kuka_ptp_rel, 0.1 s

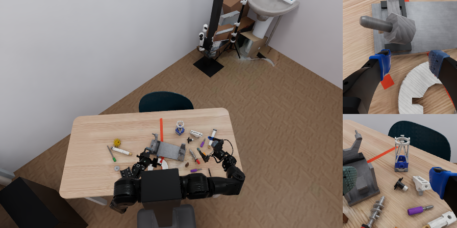R joints 13 67 -48 59 37 34 59, 291 -260 176, 75 64 -18, 65 -76 1, 95. L joints -1 -18 27 83 -19 -4 19, 286 56 59, 66 -38 -65, -45 -89 8, 51. Camera -162 -38 1334, 50 -3 -86, -8 -100 -1

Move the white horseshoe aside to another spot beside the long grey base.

L: PTP_REL {A1 -0.84, A2 -1.22, A3 0.77, A4 0.97, A5 0.01, A6 -1.46, A7 4.00}
L: GRIP(63.0)
